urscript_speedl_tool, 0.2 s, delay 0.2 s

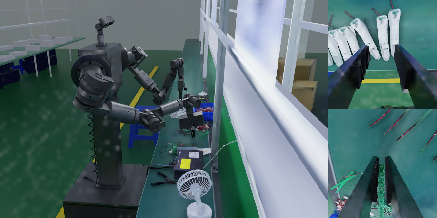R 197 847 1790, 15 97 17, -98 17 -12, 7. L 140 731 2270, 2 100 -1, -12 0 -99, 31. Camera 891, 0 34 94, 100 0 0

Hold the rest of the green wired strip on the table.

speedl(in_tool([-0.001, -0.002, 0.000, 0.00, 0.00, 0.00]), a=5) # right
rq_move(249) # right
speedl(in_tool([0.000, 0.000, 0.000, 0.00, 0.00, 0.00]), a=5) # left
rq_move(176) # left
